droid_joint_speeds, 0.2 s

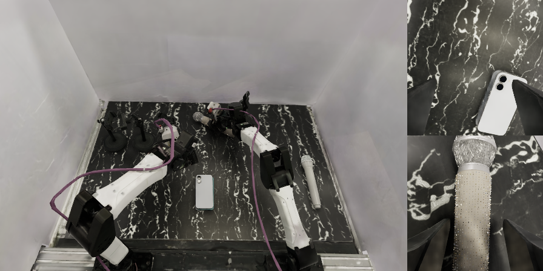R joints 19 154 128 -6 -29 -33, 626 -21 31, 54 69 -48, 84 -48 25, 62. L joints -36 94 77 -47 -26 -52, 334 124 152, 59 12 -80, 34 -93 12, 90. Camera -82 36 943, 57 -1 -82, 1 -100 2

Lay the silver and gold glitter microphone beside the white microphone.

[0.00, 0.00, -0.01, 0.01, 0.00, 0.00, 0.31, 0.00, 0.00, -0.01, 0.01, 0.01, 0.02, 0.00]
